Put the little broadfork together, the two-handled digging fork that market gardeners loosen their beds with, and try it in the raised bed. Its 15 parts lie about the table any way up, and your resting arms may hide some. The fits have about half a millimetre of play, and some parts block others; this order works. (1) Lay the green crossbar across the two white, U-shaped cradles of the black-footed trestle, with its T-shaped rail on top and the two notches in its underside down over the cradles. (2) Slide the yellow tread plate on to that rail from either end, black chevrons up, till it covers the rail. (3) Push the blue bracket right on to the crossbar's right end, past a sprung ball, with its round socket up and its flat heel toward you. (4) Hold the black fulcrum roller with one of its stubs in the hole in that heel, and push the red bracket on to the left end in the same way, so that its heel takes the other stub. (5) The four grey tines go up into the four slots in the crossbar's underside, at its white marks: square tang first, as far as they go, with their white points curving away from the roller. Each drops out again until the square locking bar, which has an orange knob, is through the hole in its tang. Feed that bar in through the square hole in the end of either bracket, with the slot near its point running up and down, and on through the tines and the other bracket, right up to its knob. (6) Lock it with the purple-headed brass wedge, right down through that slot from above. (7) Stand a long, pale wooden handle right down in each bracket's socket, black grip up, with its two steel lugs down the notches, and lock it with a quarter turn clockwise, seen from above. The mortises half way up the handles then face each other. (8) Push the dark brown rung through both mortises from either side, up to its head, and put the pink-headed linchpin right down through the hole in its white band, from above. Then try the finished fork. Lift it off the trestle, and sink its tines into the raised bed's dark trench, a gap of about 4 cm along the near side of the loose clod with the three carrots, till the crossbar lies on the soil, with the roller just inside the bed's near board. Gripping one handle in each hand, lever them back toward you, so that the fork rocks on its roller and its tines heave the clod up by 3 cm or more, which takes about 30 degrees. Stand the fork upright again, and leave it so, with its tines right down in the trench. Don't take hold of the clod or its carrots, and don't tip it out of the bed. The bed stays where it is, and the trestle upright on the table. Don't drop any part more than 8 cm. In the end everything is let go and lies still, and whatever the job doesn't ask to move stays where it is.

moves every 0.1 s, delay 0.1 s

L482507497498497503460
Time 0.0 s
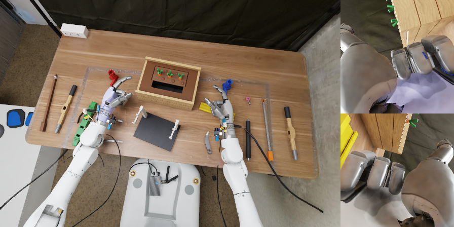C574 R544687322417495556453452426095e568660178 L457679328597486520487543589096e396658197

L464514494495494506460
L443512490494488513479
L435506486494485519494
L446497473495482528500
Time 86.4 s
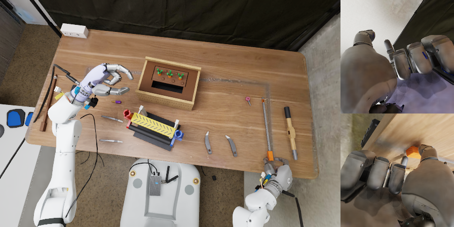C574 R621716251506587548400502508031e546664135 L467629310595510470532481593025e408655212

R500505503500499500495
R501502501500500500471
R501501500500500500473
R501500500500500500485
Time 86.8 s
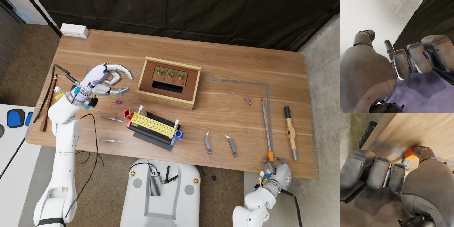C574 R621717252505587549400502507017e546664135 L467629310595510470532481593025e408655212

R501500500500500500485
R501500500500500500485
R501494500
R501488500
R501476500
R501467501
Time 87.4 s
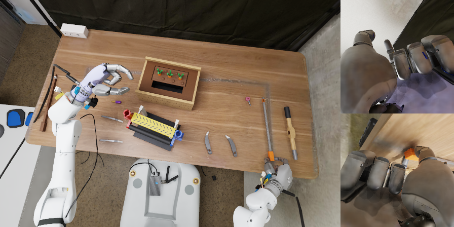C574 R621714251504587548400501507017e547664135 L467629310595510470532481593025e408655212

R500476502
R500490502
hold
hold
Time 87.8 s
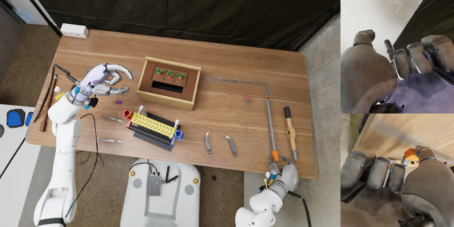C574 R621707252505587549400501507017e548663133 L467629310595510470532481593025e408655212

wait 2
R482491503502497501490 L515516497498501505500
R465483506503494502490 L531531494496502509500
R449474511506491504490 L530536477500504510500
R442470513507489505490 L520531463504505508500
R440467517508489506490 L502510487503501501500
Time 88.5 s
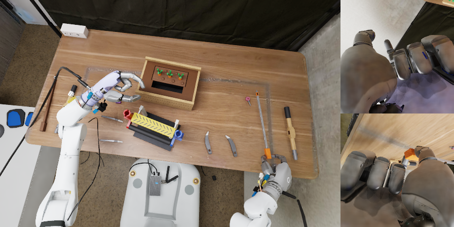C574 R607699255497584554400498498017e546662130 L475639305592520467536485592025e409657210

R441466519509489507490 L489490514500496494500
R443463522510489508490e485500497 L496471518499495491500
R445462523510489507490e485502501 L509464508500498491500
R448460526511489507490 L511477500501500495500
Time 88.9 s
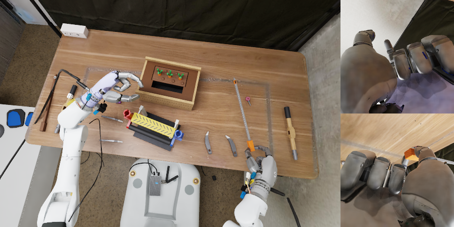C574 R583686263480576562402489482017e542661127 L475634307594513470532482593025e409658208

R450459529512489507490 L505493500
R452457530512489506490
R452456530512488505490
R452454530513487503490
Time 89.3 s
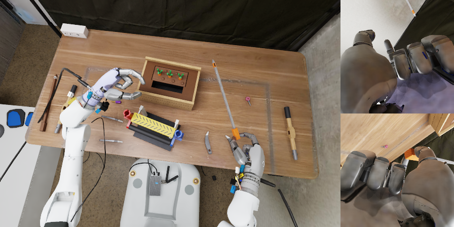C574 R564670274464564568408485465017e540663130 L476630307595511470531481593025e411658209

R453454530513487502490
R453455529512486501490
R452455528512485499490
R450457525513484496490e506507527
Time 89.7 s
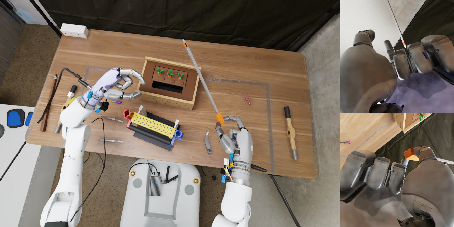C574 R545653285449551569417490445017e541666138 L477630307595511470531481593025e411658209

R447460523513483494490e508506529
R443472519511480488490
R439480516510478483490
R448497510507479481490
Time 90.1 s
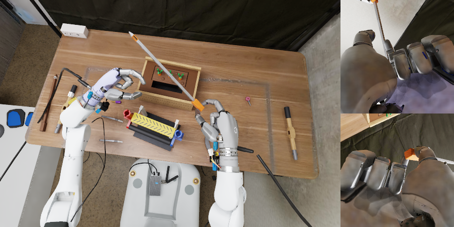C574 R522640294437548562434511425017e548667148 L477630307595511470531481593025e411658209

R458509506505482480490
R479509504502491488490
R493501502501497497490
R500498501
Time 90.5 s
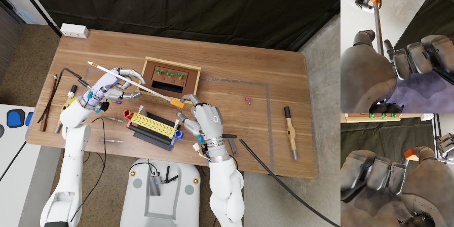C574 R509642296437558552454526415017e558666156 L477630307595511470531481593025e411658209

hold
hold
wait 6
L508501497
L515502496
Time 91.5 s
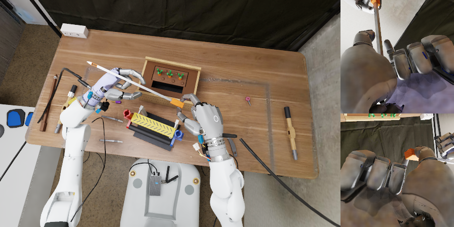C574 R509641296437558552454527415017e558666156 L477630307595511470531481593025e411658208

L515502494500501499500
L512502495
L510502496501501500500
L509501497
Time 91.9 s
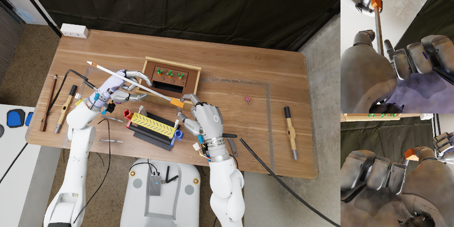C574 R509641296437558552454527415017e558666156 L482631306595510470532480593025e414659208

L507501498
L507501498
L506501497
L505500497501500499491
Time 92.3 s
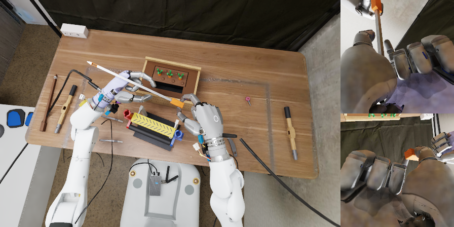C574 R509641296437558552454527415017e558666156 L485632305595511469532480593025e415659207

L505500498501500499491
L503501499500501500482
L501501499499501500485
hold
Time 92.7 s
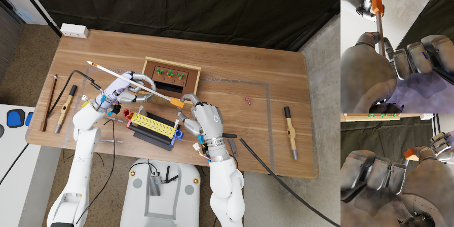C574 R509641296437558552454527415017e558666156 L487632304595510469532479592006e416660207

hold
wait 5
R500500500500500500518
R500500500500500500518
R500500500500500500512
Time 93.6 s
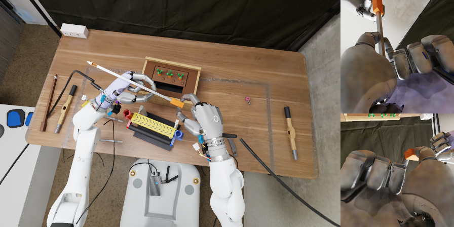C574 R509641296437557552454527415023e558666156 L487632304594510469533480592006e416660207

hold
hold
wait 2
R507494494
R514487488
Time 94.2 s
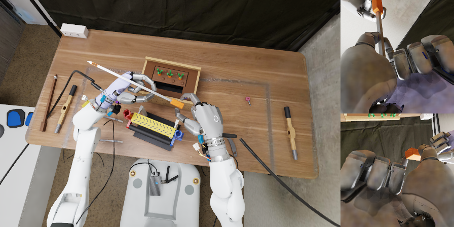C574 R509641296437557552455527415030e558666156 L487632304594510469533480592006e416660207

R519484486
R520484486
R505501485503495505500
R491518485506490511500
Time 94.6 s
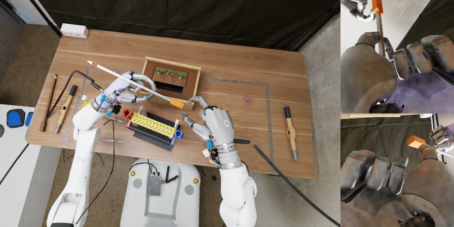C574 R514634290435555552456528415030e560665152 L487632304594510469533480592006e416660207

R506526482507492520505
R525518479508496527505
R536513483505501523500 L510491490503501500497
R535509489503503516500 L520483480505503500497
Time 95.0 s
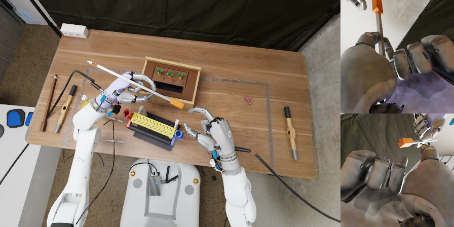C574 R517638282417526549457526414033e558664143 L487631304594510469533479592005e416660206

R520504494502502508500 L519497474498503499497
R507504499e494501497 L512516474491501498497
R500502500 L506519483493501499497
L503509492
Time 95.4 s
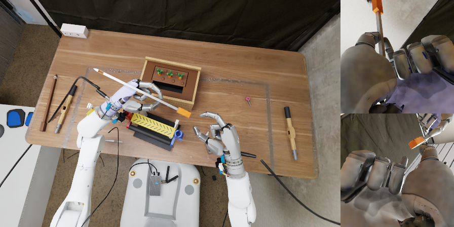C574 R524639280416515551452523415034e555664140 L493631295594508466535482592005e417663200

hold
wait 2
R493502504500501500500
R487503507
R486503506
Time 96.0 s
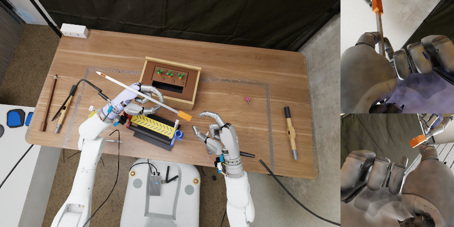C574 R522640281416516552452524416034e554664141 L493632294594507466535482592005e417664198

R489502505500501500500
R490502505
R491501504
R492500503
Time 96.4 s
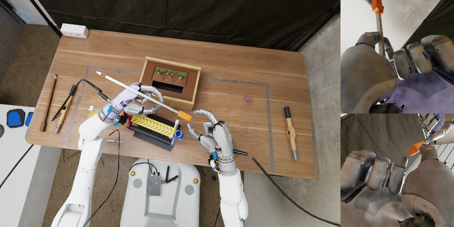C574 R518641283417516553451524416034e552665142 L493632294594507465535482592005e417664198

R493501503
R494501503
R495501503500500500492
R495501503500501500492
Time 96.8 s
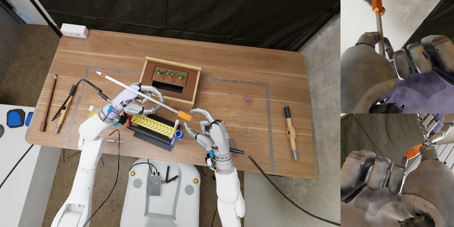C574 R516641284417516553451524416033e550666143 L493632294594507465535482592005e417664198

R497501502500501500470
R498500500500500501473
R500500500500500500485
R500500500500500500485
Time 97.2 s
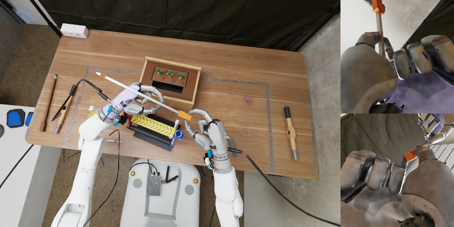C574 R515641285417516554450524417017e550666144 L493632294594507465535482592005e417664198

R500500500500500500485
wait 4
L500500500500500500518
L500500500500500500518
L500500500500500500511
hold
hold
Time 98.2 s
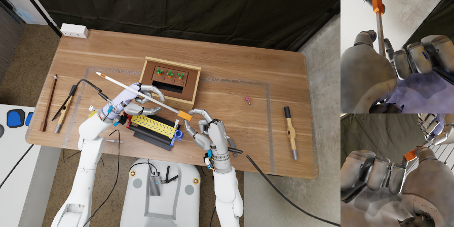C574 R515642285417516554450524417017e550666144 L493632294594507465535482592019e417664199

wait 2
L490503505
L480506509
L473508513
L473508513
R519497496499502507490 L484505509
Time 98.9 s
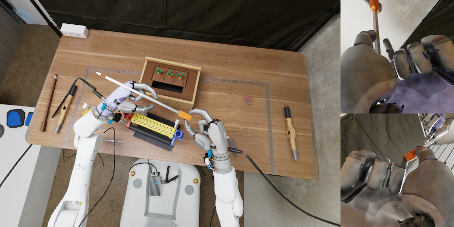C574 R515642285417516554450524417017e550666143 L486634297593507465536482592019e415662201

R539494493498505513490 L494502504
R556503487496507513490
R562510481496506513490
R563520477495505509490
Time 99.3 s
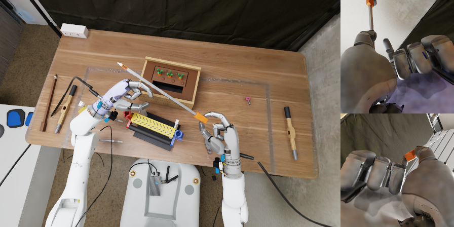C574 R531640281419503558442512419017e550665138 L483635299594507466535482592019e414662203

R562528475494505504490
R559533473494504500490e507490479
R557535472493503498490e508491482
R556538471492503496490
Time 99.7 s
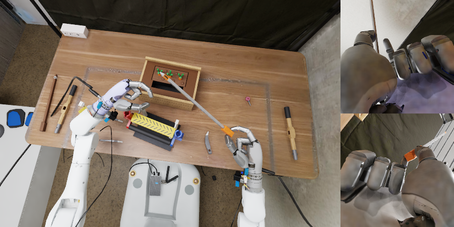C574 R554650271421502562438502421017e553661130 L483635299594507465535482592019e414662203

R554540469492502494490
R550543467491501491490
R548544466489501489490
R545541462488498486490
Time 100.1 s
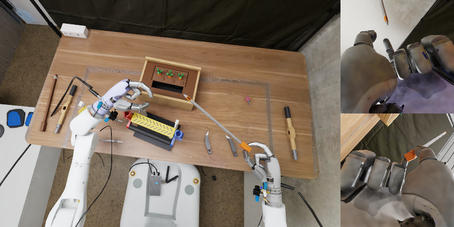C574 R574666258423517562437499422017e561656124 L483635299594507465535482592019e414662203

R542538459488495484490
R529522464489487482490
R516507469489481480490e539475503
R508498484494488487490e522485503
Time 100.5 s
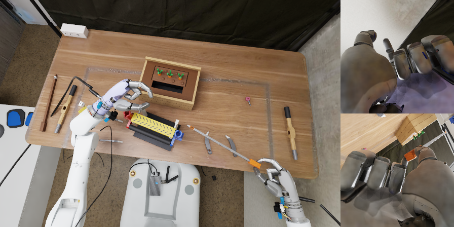C574 R585679244423544546449499414017e572648121 L483635299594507465535482592019e414662203

R506498495499497496490
R500502498
hold
hold
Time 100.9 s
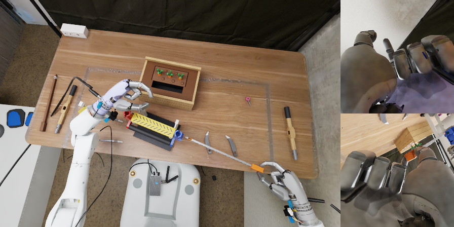C574 R587678241423551539455500411017e577645122 L483635299594507465535482592019e413661203

hold
L511488499506499508500
L521477498511499516500
L539476488515501521500
L553486481516501524500
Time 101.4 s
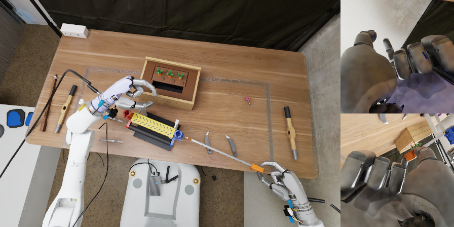C574 R587678241423551539455500411017e577645122 L489631298592525468537480591019e412661204

L559503474515500523500
L557513471514498521500
L552526468513493519500
L547532465515489517500
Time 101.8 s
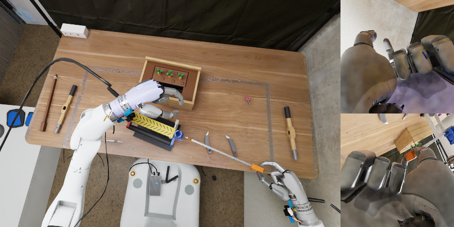C574 R587678241423551539455500411017e577645122 L510634290579558481541474588019e411661201

L530538455518483512500e496519436
L514540448520478507500e492517411
L497544440513480504500
L489542437506484501500
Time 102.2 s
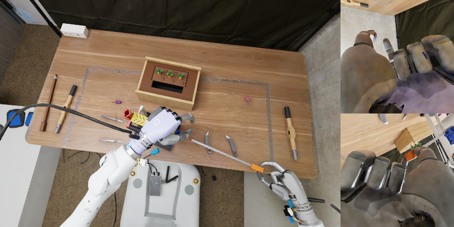C574 R587678241423551539455500411017e577645122 L518648276568570520521455587019e410666177

L484537443502487501500
L486535445499490501500
L490526455498493501500
L493521463497495501500
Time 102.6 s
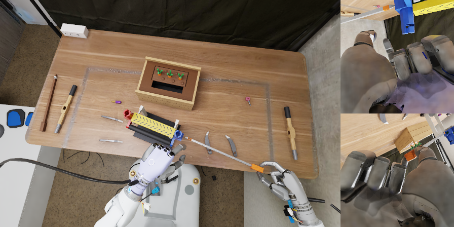C574 R587678241423551539455500411017e577645122 L512662255562570536506451587019e406663146

L496509480498497500500
L500503492
L500497500
L500497501
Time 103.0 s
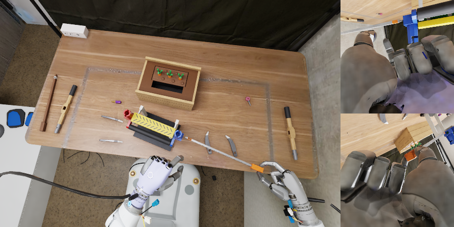C574 R587678241423551539455500411017e577645122 L510666248560572536503453588019e404659137

L500497501
L500497501
L500497501
L500497501
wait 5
R501499500501499500490
R501498501503498500490
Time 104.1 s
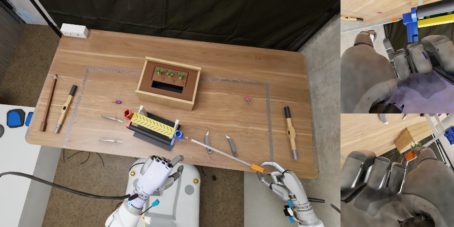C574 R587678241423551539455501411017e577645123 L510666248560571536503453588019e405659137

R501499502
hold
hold
hold
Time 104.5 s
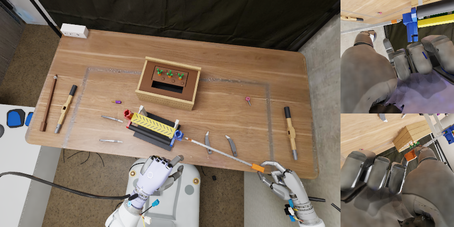C574 R587678241423550539457503410017e577646124 L510666248560571536503453588019e405659137

hold
R498500501
R496500502
R493500503
R492501502
R492501502
R492501502
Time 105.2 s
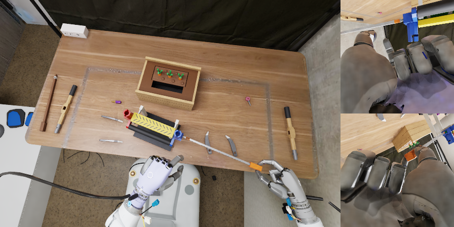C574 R585677242423550539456503410017e576646124 L510666248560571536503453588019e405659137

R490500502
R489500502
R491501501
R493501500
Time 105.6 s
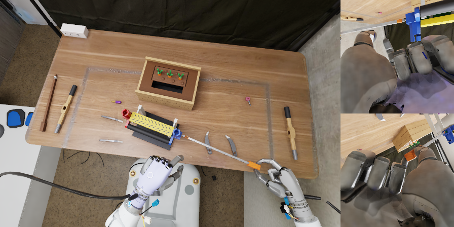C574 R584677243423550540455503410017e576647123 L510666248560571536503453588019e405659137

R494501500
R494501500
R495501500
R495501499
R495501499
R495501500
R495501500
R495501499
R495501499
R495501500
R495501500
R495501499
R498501499
R501500498
hold
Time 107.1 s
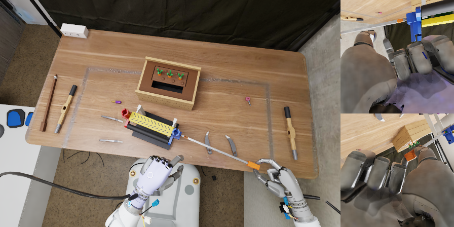C574 R583677243423550539456503410017e575647123 L510666248560571536503453588019e405659137

R505500499
R507500499500501500490
R506500499
R503499500
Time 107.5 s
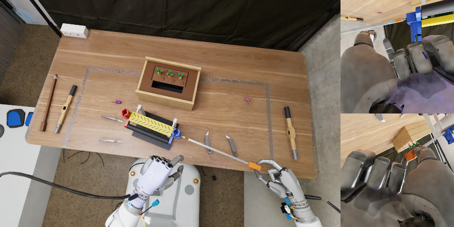C574 R585678243423550539456503410017e576646124 L510666248560571536503453588019e405659137

hold
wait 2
R499500502499499501490
R498501505499498501490
R494501506
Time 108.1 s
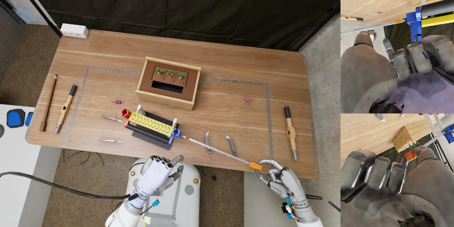C574 R585677243422550538457502410017e577646124 L510666248560571536503453588019e405659137

R493501504
R492500503
R492501502
R492501502
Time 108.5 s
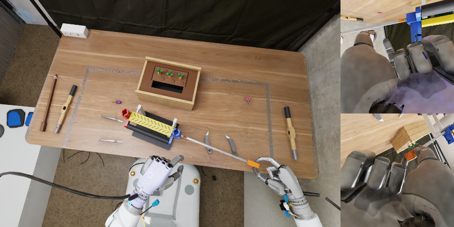C574 R583677245422550538458502409017e577647125 L510666248560571536503453588019e405659137

R492501502
R495501501
R498501500
hold
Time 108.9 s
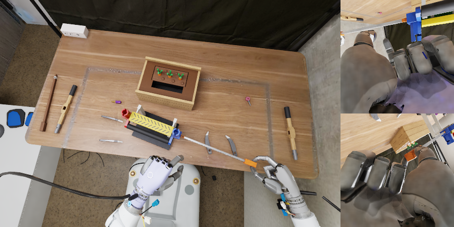C574 R581677246422550538458502409017e576647124 L510666248560571536503453588019e405659137

hold
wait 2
R494501502
R489501505
R487501505
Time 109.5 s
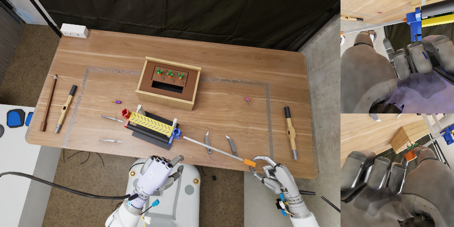C574 R579677246422550538457502410017e575647124 L510666248560571536503453588019e405659137

R489500504
R491500503
R495500502
R495500502
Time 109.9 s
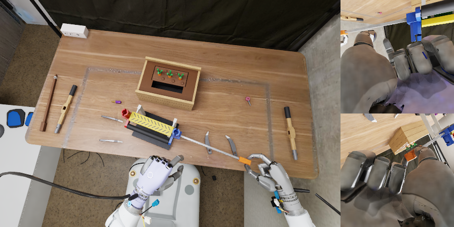C574 R575678248422550538457502410017e574648123 L510666248560571536503453588019e405659137

R494500503
R493500503
R493500503
R496500502
